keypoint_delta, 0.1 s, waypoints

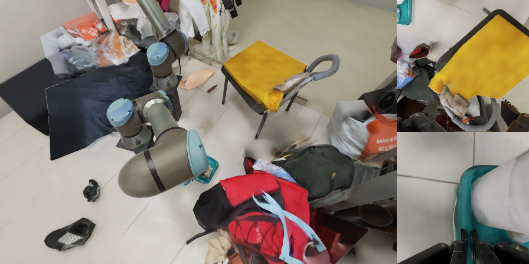R -111 1074 359, -1 93 38, 54 -31 78, 7. L 139 383 797, 46 88 -13, 30 -1 95, 88. Camera 1157, -4 86 52, 100 5 0

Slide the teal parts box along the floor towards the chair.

R508500503504497506497502494
